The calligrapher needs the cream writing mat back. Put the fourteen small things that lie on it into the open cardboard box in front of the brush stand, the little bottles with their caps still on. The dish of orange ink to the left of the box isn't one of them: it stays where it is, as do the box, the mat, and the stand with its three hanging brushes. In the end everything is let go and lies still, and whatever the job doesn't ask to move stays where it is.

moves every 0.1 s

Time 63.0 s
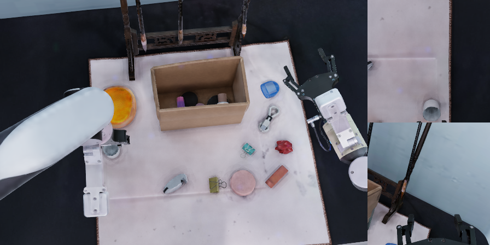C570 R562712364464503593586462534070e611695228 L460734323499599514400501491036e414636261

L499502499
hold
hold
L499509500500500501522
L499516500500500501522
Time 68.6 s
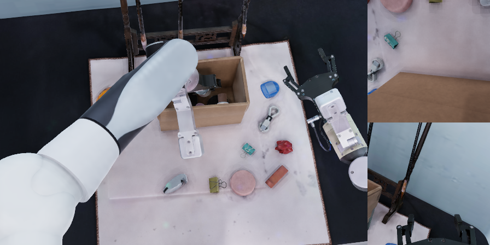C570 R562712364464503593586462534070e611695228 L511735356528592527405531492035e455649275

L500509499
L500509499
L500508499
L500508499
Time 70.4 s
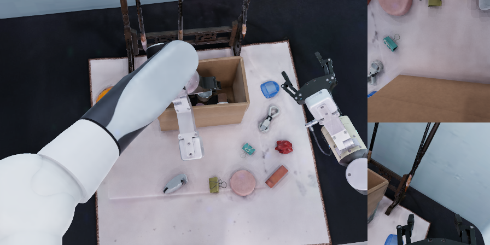C570 R560713360465513593581454536070e615693226 L511734355528593526405530492044e454648275

R491500485494498488500 L500459503
R492501486495498488500 L501459503501500501500
R494500490497499492500 L501471503
R492501488495498491500 L499471502500500501500
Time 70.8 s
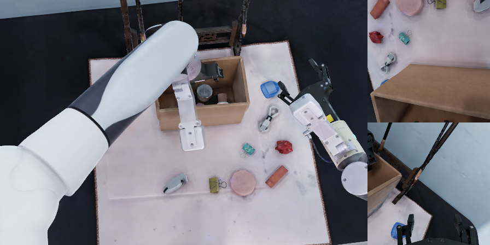C570 R558713355467524591573445541070e619690226 L511721355526593526405529492044e451642275

R491502484493498487500 L494467499500500503500
R492498488495498490500 L495471501
R491498487495497489500 L486479498501500502500
R490501484493496485500 L474482494500499503500
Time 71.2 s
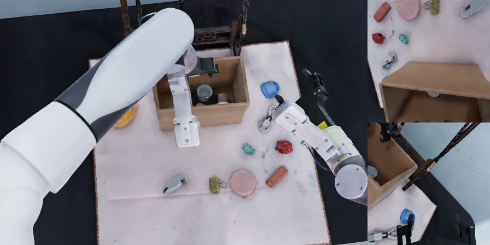C570 R555714349470538587561437548070e622687227 L507712354522594525404525492044e446637275

R491498489496496490500 L481485498
R493497492497497493500 L479491497500500501500e480499496
R494501490495497491500 L472495492500500502500e474500494
R492500488494496490500 L463498491499499503500
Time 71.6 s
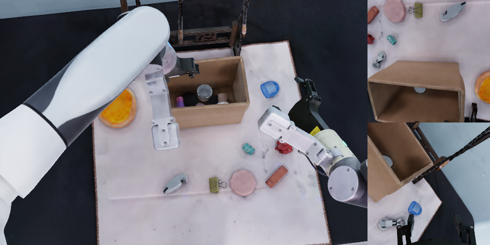C570 R553715344472548583550433556070e624684230 L496709351519595525403522491044e437635273

R495498493497497493500 L475499493
R494498493497497493500 L475497494500500502500
R493502489495497491500 L470496492500500503500
R492501489495496490500 L462496492500499504500
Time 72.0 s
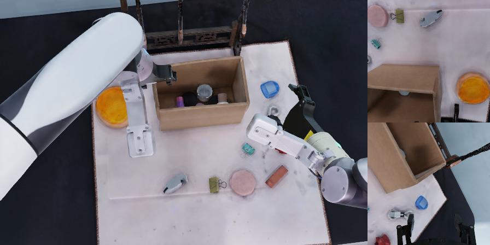C570 R551716340474556578539432562070e625681234 L485708347516596524402518491044e428633269

R494499493497497493500 L474496495
R495499493496497494500 L474496494500500503500
R494502490494496492500 L469495492500500504500
R493502490495495490500 L463494492500500504500
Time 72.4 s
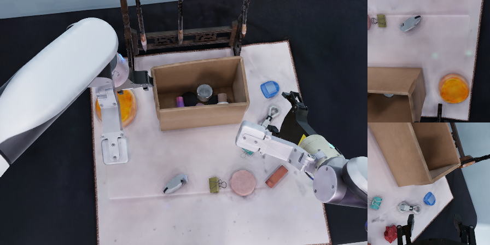C570 R549717337477564574530433568070e625678238 L475707344512596523402515490044e422632266

R495500494497496493500 L475496495
R495500494496496494500 L474495495501500502500
R495502491495495492500 L469495492500500503500
R493502490495495491500 L463493491500499504500
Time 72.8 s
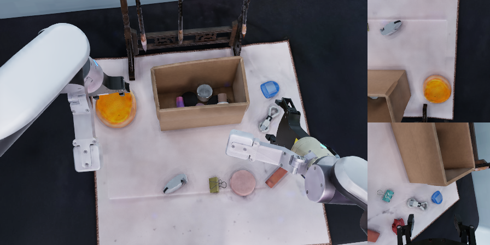C570 R547719332481572567516435574070e625674244 L462706340508597523401510491044e414630261

R495501494497497494500 L475495494
R494501494496496494500 L475495494500500502500
R494504491494494493500 L469494492500500503500
R493502491494494492500 L463493492500499504500
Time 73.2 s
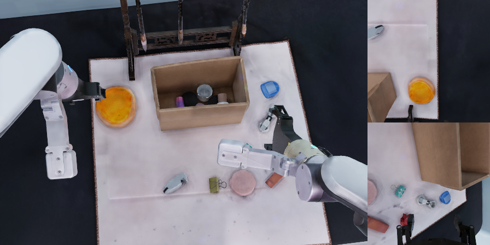C570 R545721328484579560505440580070e624670249 L450704336504597522401506490044e408629255

R495500495497496494500 L475495495
R494501495497496494500 L475495495500500503500e490490489
R494505491494495493500 L469494492500500503500e488490486
R492504490493493492500e491494515 L463492492501499504500
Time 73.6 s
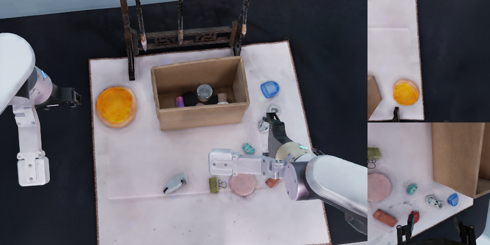C570 R543723324489584553493446584070e621666255 L439703333500598522401502490044e404627251

R495501495496495495500e493498509 L475494494
R492505491494494494500 L490497498
R492510485490491490500 L498498500
R489508485489489489500
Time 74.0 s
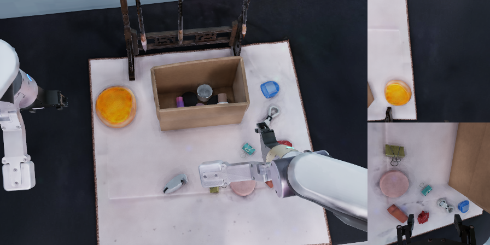C570 R540727318494591541479458588070e617663261 L435702331498598522401501489044e402626248

R489507486489489489500 Le502493501
R489508486489488490500 Le502492501
R489509486489488490500e479476524 L501498501
R491509486489489491500e480474523 L502499501
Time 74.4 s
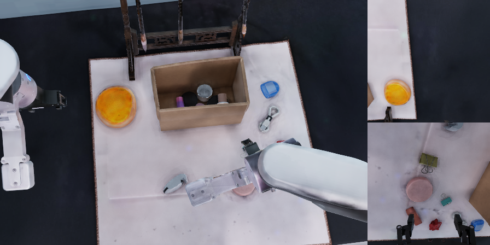C570 R537731311502597524459479589070e609657269 L434701331498597522401500489044e402625248

R493504493492490493500
R494504493493493495500
R496503496496496497500
R497503496496496497500e490483509
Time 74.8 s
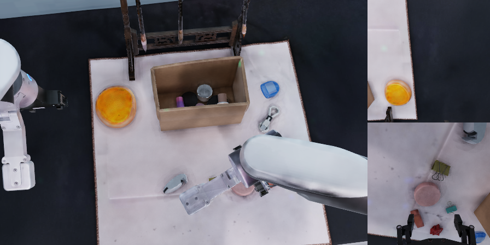C570 R534733307507599516450490586070e604653273 L435702331498597522401500490044e402624248

R497503495496496497500e489480510
R498500499497496497500
R497502497496496498500
R497503495496496497500
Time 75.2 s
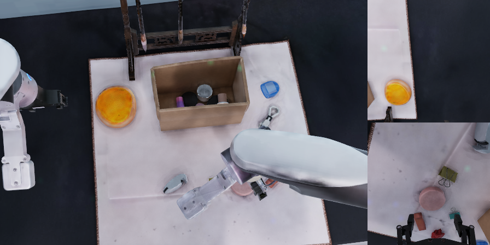C570 R534734306509599511446496584070e600648276 L435702332498597522401500489044e402624248

R497504495496496497500e487483508 Le502494501
R498502497498498499500e491483506 Le502494501
R502498505
R500499501
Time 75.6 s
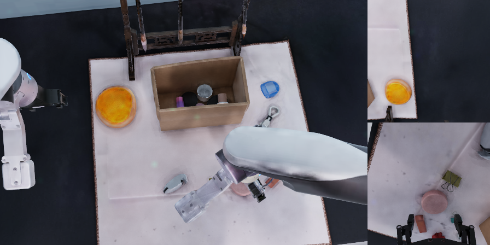C570 R533735305511599508443499582070e597644278 L435701332498597523401501489044e403623248

R500500500
L500502499
hold
hold
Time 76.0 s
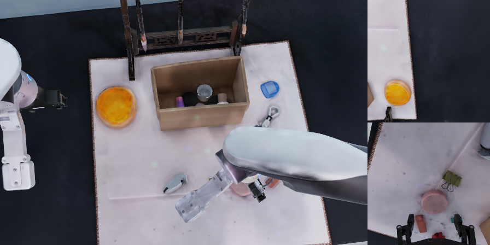C570 R533735305511599508443499582070e597644278 L435702331498597522401500489044e403623248

hold
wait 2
R500509501500499499500
R500516502
R500519500
